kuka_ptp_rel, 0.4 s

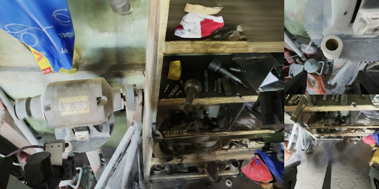R joints -13 75 90 -80 -7 -12, 274 -302 1187, 45 2 -89, 2 -100 -1, 90. L joints 6 99 5 52 2 3, 281 281 871, 73 3 -68, 4 -100 0, 59. Camera 46 33 1585, 57 -5 -82, -5 -100 3

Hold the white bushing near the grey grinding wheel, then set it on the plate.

L: PTP_REL {A1 -0.12, A2 9.15, A3 -0.05, A4 9.54, A5 -0.13, A6 -0.20}
L: GRIP(58.6)
